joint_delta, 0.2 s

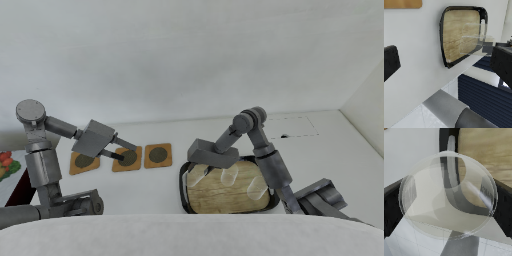R joints 136 -95 -114 -80 37 110 40, 414 -29 191, 1 39 -92, 0 -92 -39, 65. L joints -114 -99 79 -108 -45 126 -22, 459 255 255, 1 -74 -67, -1 -67 74, 94. Torso joints 344. Base. Head 0 50. Camera 60 -2 871, 65 -1 -76, -1 -100 0

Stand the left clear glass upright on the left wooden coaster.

R462529553486567456454494 L511482472518467481513500 B500500500
